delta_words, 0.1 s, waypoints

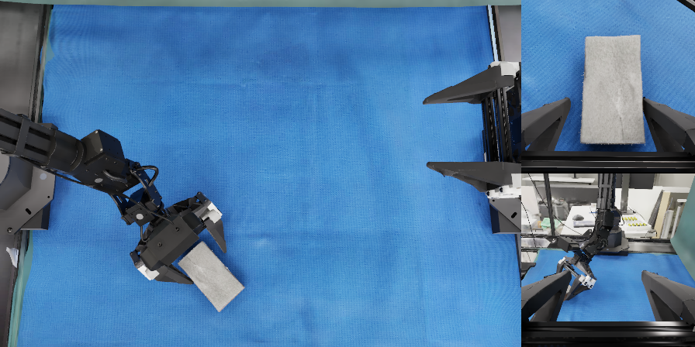R 201 507 160, -100 1 -1, -1 -4 100, 69. L -93 784 19, 52 65 -56, -73 0 -68, 69. Camera 811, 0 98 21, 100 0 0

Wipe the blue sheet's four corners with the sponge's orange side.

R right 0 L left 4 down 4 near 4 cw 1
